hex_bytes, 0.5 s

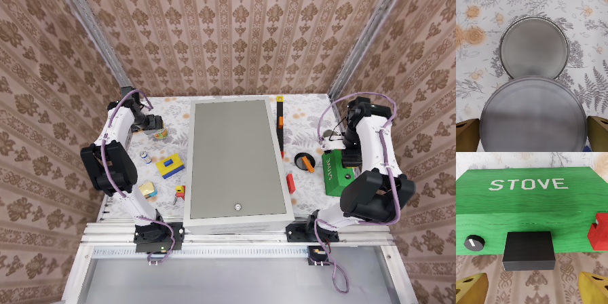R 437 659 360, 30 95 -3, 14 -1 99, 66. L -378 706 546, -5 92 38, 99 0 13, 76. Camera 845, -3 87 50, 100 3 0

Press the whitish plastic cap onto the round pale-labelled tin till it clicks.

8008008008008008004A69A77F995B8048107FD4A7
